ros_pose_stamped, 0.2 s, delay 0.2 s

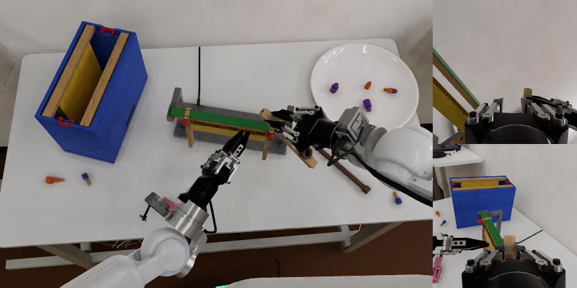R 504 -95 314, 54 62 -57, 80 -59 12, 20. L 483 -39 278, 78 -60 17, -45 -35 82, 34. Camera 108 26 1081, 40 -1 -91, -2 -100 0
right_pose: {position: {x: 0.5042, y: -0.0946, z: 0.3140}, orientation: {x: -0.778, y: -0.424, z: -0.436, w: 0.159}}
right_gripper: {position: 0.0201}
left_pose: {position: {x: 0.4827, y: -0.0387, z: 0.2778}, orientation: {x: 0.635, y: 0.108, z: 0.522, w: 0.559}}
left_gripper: {position: 0.0335}

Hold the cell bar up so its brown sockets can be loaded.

right_pose: {position: {x: 0.5432, y: -0.1147, z: 0.4002}, orientation: {x: -0.772, y: -0.295, z: -0.536, w: 0.173}}
right_gripper: {position: 0.0000}
left_pose: {position: {x: 0.4992, y: -0.0871, z: 0.3376}, orientation: {x: 0.627, y: -0.027, z: 0.579, w: 0.521}}
left_gripper: {position: 0.0325}
